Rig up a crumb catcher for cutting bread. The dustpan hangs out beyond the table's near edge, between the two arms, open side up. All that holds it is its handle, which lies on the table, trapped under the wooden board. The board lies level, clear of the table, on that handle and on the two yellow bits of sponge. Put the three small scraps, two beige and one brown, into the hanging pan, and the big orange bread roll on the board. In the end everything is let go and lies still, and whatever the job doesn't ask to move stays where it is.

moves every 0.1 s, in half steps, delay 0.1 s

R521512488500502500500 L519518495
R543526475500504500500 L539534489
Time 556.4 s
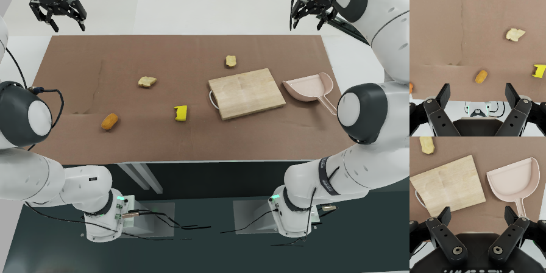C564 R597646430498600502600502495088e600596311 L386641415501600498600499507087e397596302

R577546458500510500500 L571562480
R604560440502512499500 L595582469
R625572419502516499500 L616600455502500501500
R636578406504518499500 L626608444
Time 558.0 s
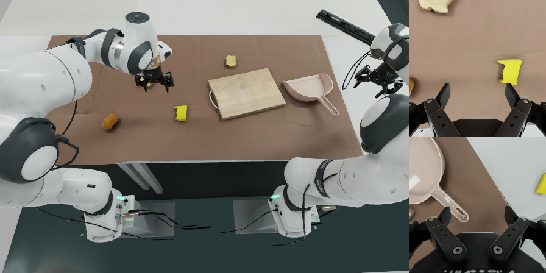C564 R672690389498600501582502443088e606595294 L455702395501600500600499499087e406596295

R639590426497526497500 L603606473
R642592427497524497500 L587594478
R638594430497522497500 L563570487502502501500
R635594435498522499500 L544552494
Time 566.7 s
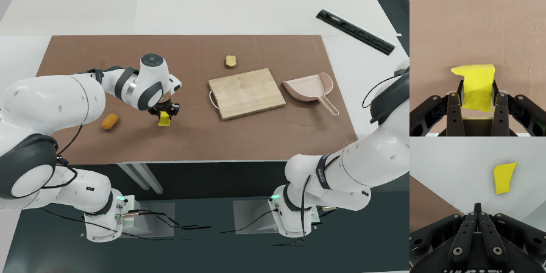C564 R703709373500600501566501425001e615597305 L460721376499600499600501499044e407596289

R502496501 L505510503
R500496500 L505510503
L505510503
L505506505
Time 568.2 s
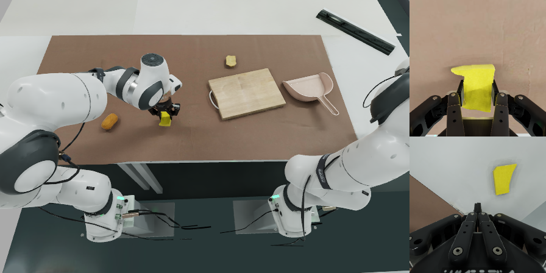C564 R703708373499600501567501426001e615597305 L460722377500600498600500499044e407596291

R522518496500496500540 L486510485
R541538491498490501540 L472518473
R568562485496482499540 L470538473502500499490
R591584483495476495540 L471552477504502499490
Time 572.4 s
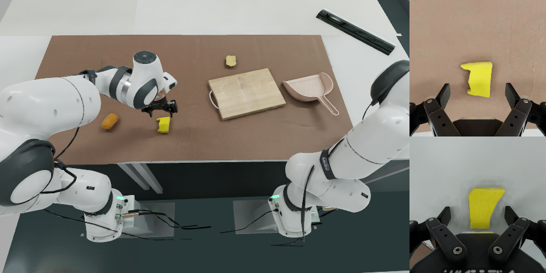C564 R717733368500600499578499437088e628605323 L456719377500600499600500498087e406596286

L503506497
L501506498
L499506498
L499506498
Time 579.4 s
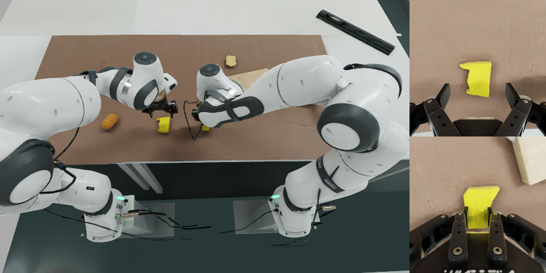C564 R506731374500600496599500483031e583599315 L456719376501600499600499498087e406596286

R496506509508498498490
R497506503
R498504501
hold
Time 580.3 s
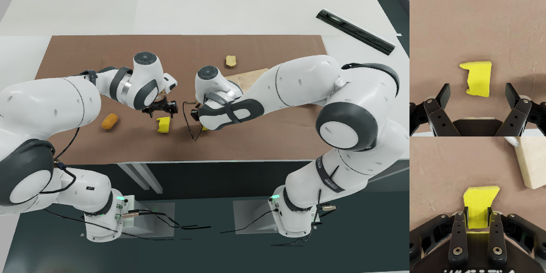C564 R506732375501600500599499484031e583599316 L456719376501600499600499498087e406596286

R504474501500500500540
R507450502500498500540
R529428508500492500535
R555408512498486501522
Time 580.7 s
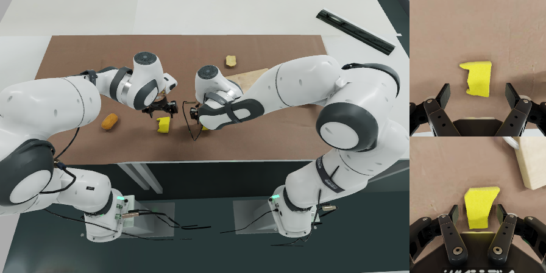C564 R506731376500600500599500484073e583599314 L456719376501600499600499498087e406596286

R603412519498476501509
R642424527498470501500
R672452527498462501500 L526490503
R683472523499456502500 L553482504
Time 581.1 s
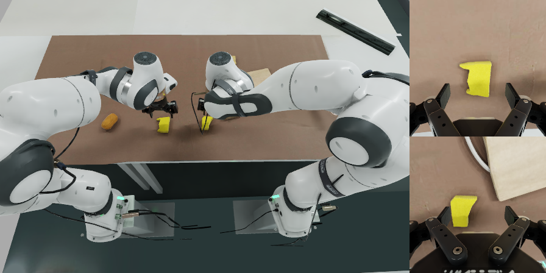C564 R518720383501600501600499496088e587596305 L457719376501600499600499498087e406596286

R680484518497452503500 L602484507502504499500
R673488518497450505500 L640492509502508499500
R667490518497448505500 L670502513502510499500
R662490521498448507500 L687508516499512498500
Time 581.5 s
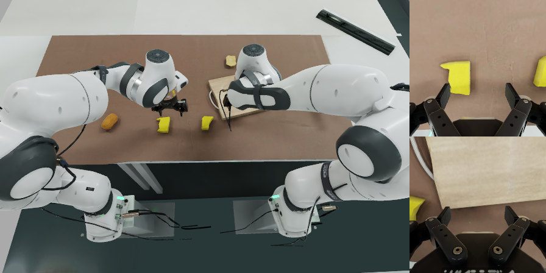C564 R546719390502600501598498520088e592595297 L470716376501600501600499496087e408597291

R660490522498448507500 L695512522499512498500
R659492526500448506500 L698512523497512497500
R657498527500452506500 L698518523497512497500
R658506529501454504500 L696520524496512495500
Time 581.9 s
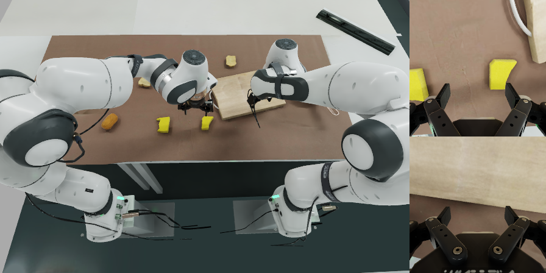C564 R571719395499600499590501544088e596595295 L498716378501600503600499490087e414600308

R638516526501460502500 L676532521497510497500
R617528523501466502500 L659544518497508497500
R580538517500474500500 L617548517498506499500
R554544514500480500500 L583548516
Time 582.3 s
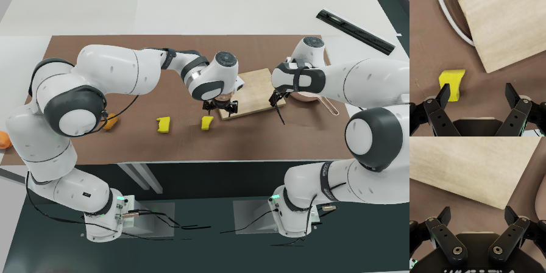C564 R593721400498600500581502558088e599595298 L523721380503600502599497485087e423609327

R531536508498486501500 L552534515
R520526505498488501500 L533518514
R515514502498490501500 L517502510
R511504503500492500500 L510492507
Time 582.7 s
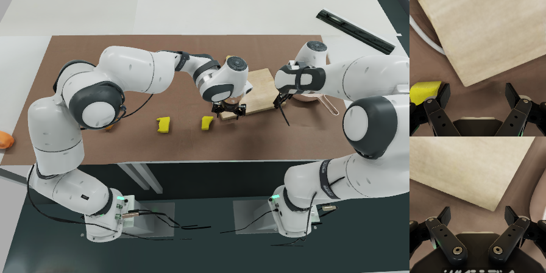C564 R598727401498600500578502562088e600595303 L531728381503600500599497485087e429617334

R509498504500494500500 L505488505
R509496502501494502500 L504490505
R509496502501494502500 L503490503
R509496502501494502500 L503492503
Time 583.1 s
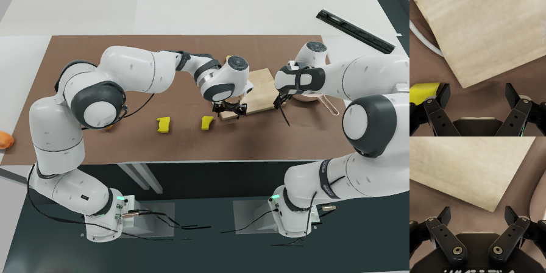C564 R598727401498600500578502563088e600595303 L532728381503600500599497485087e430617334

R507498502 L502492501
L500494500
R496498501 L498496501
R494498502 L496498501
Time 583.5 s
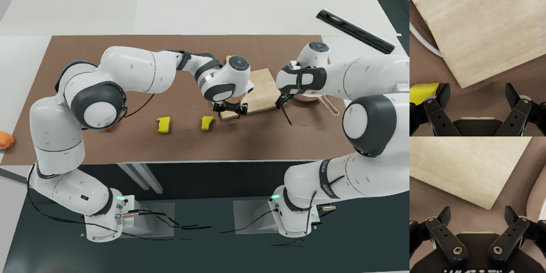C564 R600727401498600500576502565088e600595303 L532727382503600501599497484087e430617334

R492498500 L496498501
R494498502 L498498501
R496498499
hold
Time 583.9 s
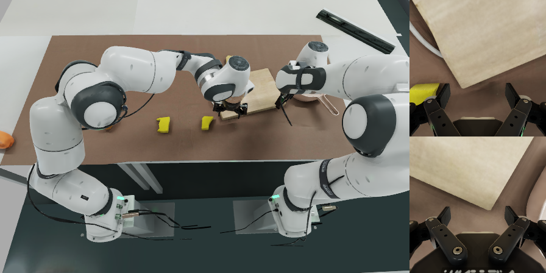C564 R599727401498600500576501565088e600595303 L532727382503600501599497484087e430617334

hold
hold
hold
hold
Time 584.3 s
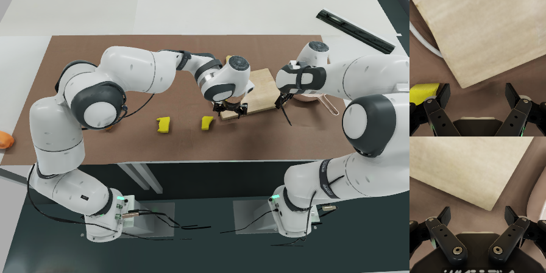C564 R599727401498600500576502565088e600595303 L532727382503600501599497484087e430617334

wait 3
R499504498 L498506499
R499510498 L498512499
R499514498 L498516499
R499520498 L499520496
R499526498 L501524496
R500528500 L503526495
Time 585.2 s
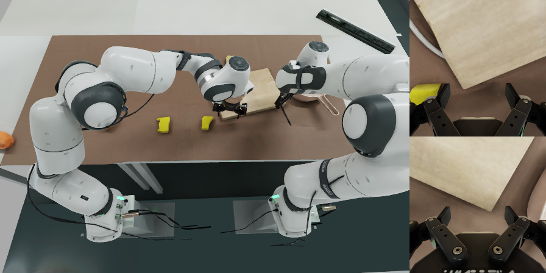C564 R599727401497600500576502565088e600595304 L532727382502600502599498484087e430617334

R500532500 L505528496
R500534500 L508530498
R500532500 L510530497
R499532498 L510534499498502494500
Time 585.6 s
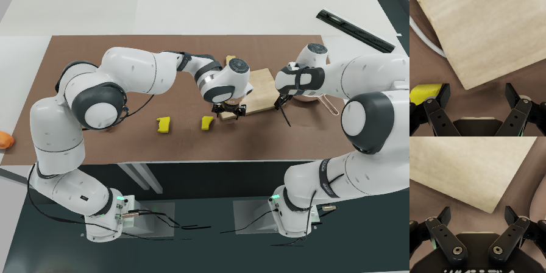C564 R599729401497600500576502565088e600595305 L531729382501600502599499484087e430617334

R499532498 L512536499498502494500
R499528498 L512532499498502494500
R499526498 L512530499
R500526500 L512528499
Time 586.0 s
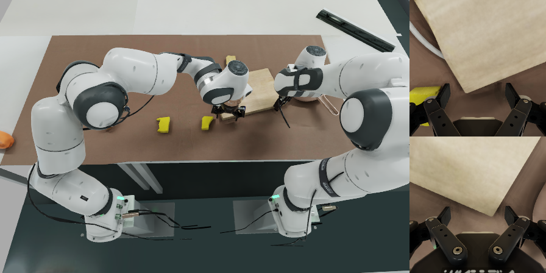C564 R599732401497600500576502565088e600596307 L530732381501600502599499484087e431618335

R500524500 L512526499
R499522498 L514524498
R499522498 L514524498
R499522498 L514524498
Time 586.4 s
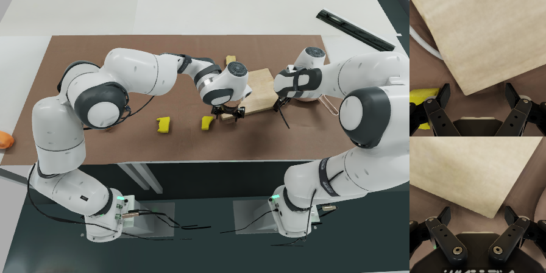C564 R599733401497600500576502565088e600596309 L530733381501600502599499484087e431618335

R499522498 L512524499
R499522498 L512526499
R499522498 L512526499
R499522498 L514526498
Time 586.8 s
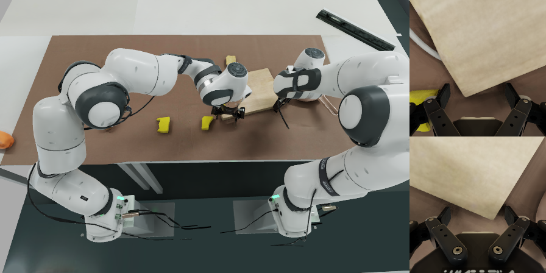C564 R599735401497600500576502565088e600596309 L530734381501600502599499483087e431619335

R499522498 L514524498
R499520498 L514524498
R499520498 L512524499
R499522498 L512524499
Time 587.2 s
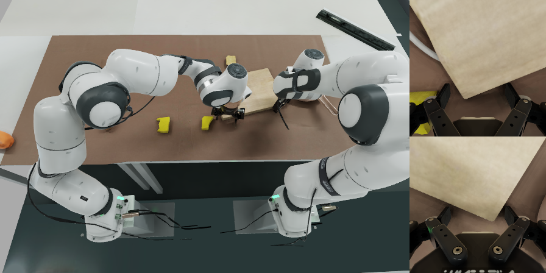C564 R599736401497600500576502565088e600596310 L530735381501600502599499483087e431619336

R499522498 L512524499
R499522498 L514524498
R499522498 L514522498
R499522496 L513522496
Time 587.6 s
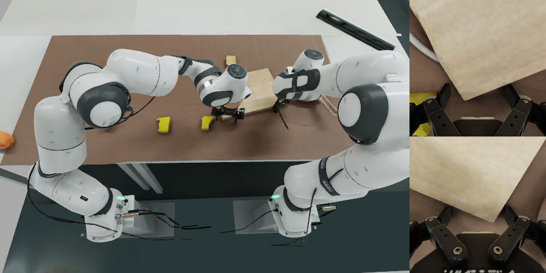C564 R599736402497600500576502565088e600596311 L530736381501600502599499483087e432619336

R500500500 L500500500500500500500
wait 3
R498498499 L508498500499500498500
R495498497 L518498499497500497500
R491498496 L521498500
R486498496 L524498504
R484498496 L526500505
R484498494 L526502505
R484498494 L524504506
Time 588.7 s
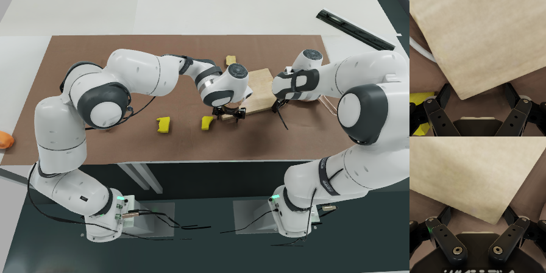C564 R598736402497600500576502565088e600596311 L532735382502600502599498483087e432619336

R484496494 L524506506497500497500
R483496492 L522506504
R485496492498502501500 L520506505
R487496491 L518506505
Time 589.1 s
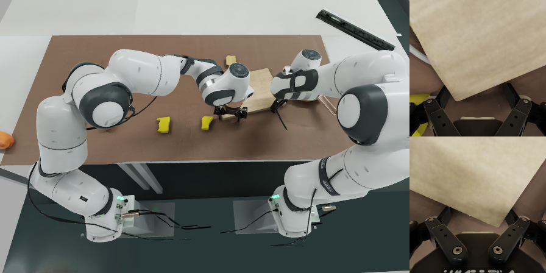C564 R596736402497600500575502566088e599596311 L534734382503600502599497483087e433620336

R490496493 L516506506
R490496493 L514506504
R490496493 L514506504
R490496493 L514506504
R490496493 L514504504
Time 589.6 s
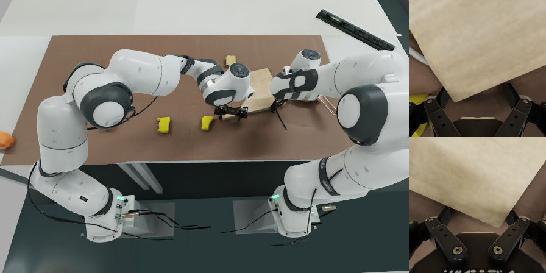C564 R596736402497600500575502566088e599596311 L534735382503600502599497483087e433621336

R490496493 L514504504
R490496493 L514504504
R490496493 L513502503
R490496493 L513502503
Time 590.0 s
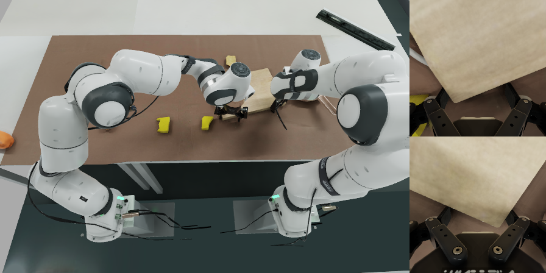C564 R596736402497600500575502566088e599596311 L534735382502600501599498484087e433621337

R490496493 L513502503
R478494489497504505500 L524498506500500492500
R462490484496504507500 L541494511501500487500
R447482480494502510500 L556486515502500485500
R435476475494498510500 L570480520503502482500
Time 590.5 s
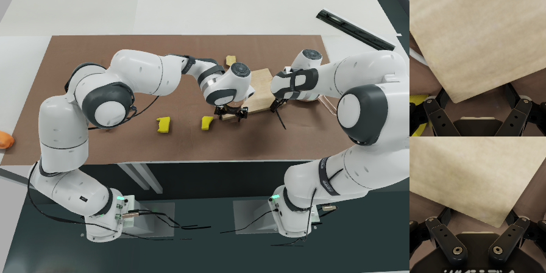C564 R596736402495600500577503564088e599596311 L534735382502600501599498484087e433622337

R425464471490496509500 L579466522500502479500
R419452469486494508500 L588452523497502476500
R414432468476492505500 L590430525488502472500
R410416469469492502500 L594412525480504466500
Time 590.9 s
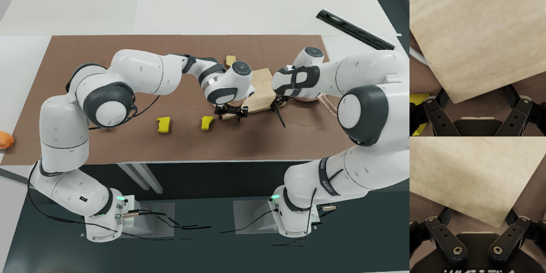C564 R595734402493600497578507562088e599596310 L534734383501600499599499486087e433622338

R408402474463494500500 L595394529472504460500
R407396480457494495500 L597384533467504455500
R397396479454494492500 L588380533464504454500
R386400478452496491500 L580378532462506453500
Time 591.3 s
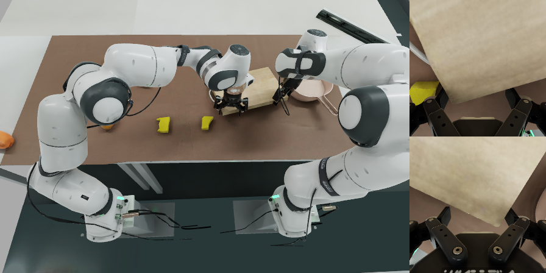C564 R594721401493598482578517560088e599596310 L533724384503599484599495489087e431622339

R372416472452498491500 L565386525464506452500
R358428469454498492500 L553394518466504453500
R368456475467498495500 L563420511477502456500
R360468467474498497500 L555432495485504461500
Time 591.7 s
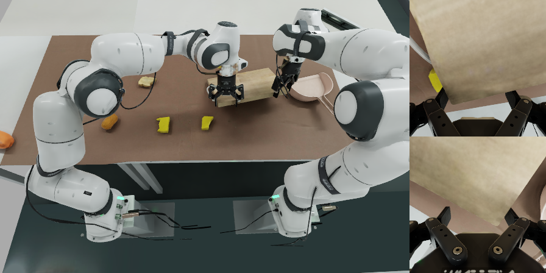C564 R590708400497593464580524555088e599597314 L527712386509594466599487489087e426622343

R354474454477500498500 L546440479487504462500
R367478454481500499500 L559446473492502465500
R354482445488502501500 L545450460497502466500
R369486456492500502500 L556454463500500469500
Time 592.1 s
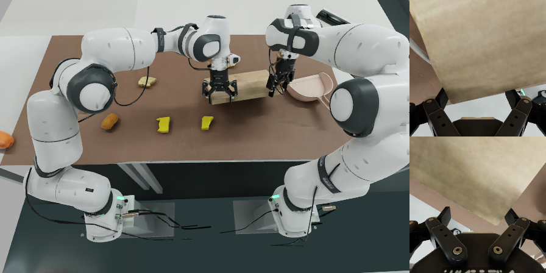C564 R584705397499590456581526552088e597598317 L521709387511590459598483488087e421621345

R355486443493504504500 L542454451502502470500
R366488450495504505500 L556456455502500470500
R374486452496504507500 L562458456504500470500
R362484443498506509500 L549458447504502470500
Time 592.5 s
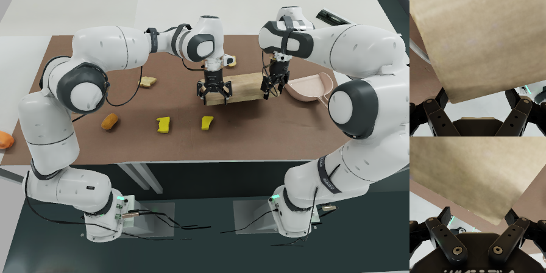C564 R578706394502589454582525552088e596598317 L515708384511590457598482487087e417618342

R348482431498508509500 L535458438504504470500
R356482437500508508500 L543458444502502470500
R371482449501506510500 L556460455505500472500
R379482455503506510500 L565462459505500472500
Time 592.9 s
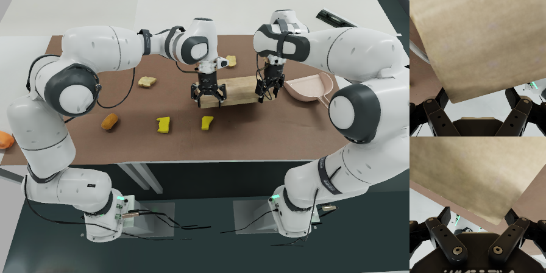C564 R572705389501588453582526550088e595597315 L509708380510589456597482484087e414613338

R365484447503510510500 L553464452504500470500
R347486435503512510500 L533464441502502470500
R353486444503510510500 L541464445505502472500
R356486445505508509500 L541464447505500474500
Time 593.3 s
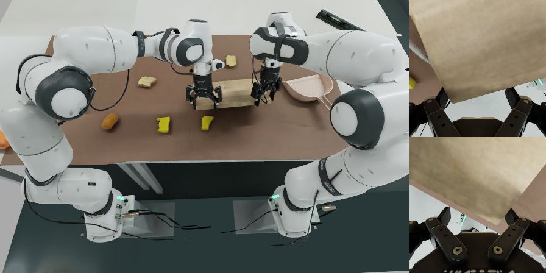C564 R567705384501588452584526548088e595596311 L503707377510589455597481483087e412610333

R351486442505508511500 L538466442507502473500
R365486455505508511500 L552468450505500474500
R354486447505510511500 L538470444505502474500
R353486450505510511500 L538470444505502474500
